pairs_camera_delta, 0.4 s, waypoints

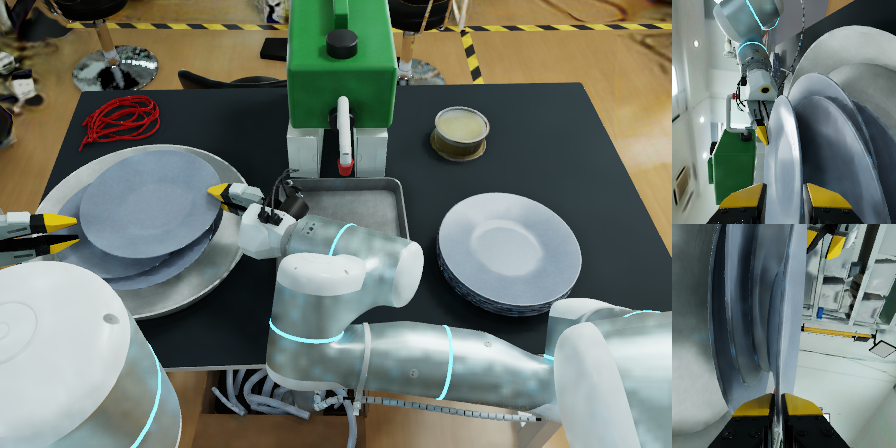R -215 -54 1006, -86 -24 44, -22 -61 -76, 4. L -436 11 929, 88 -17 44, -19 73 66, 28. Camera 845, 1 -63 -78

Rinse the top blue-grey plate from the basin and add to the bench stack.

R: position x=+0 y=-4 z=-3 rotation rx=+0.1 ry=-0.4 rz=+0.3 grip=-4 | L: position x=+16 y=-3 z=+5 rotation rx=-0.1 ry=+0.2 rz=+0.1 grip=+1
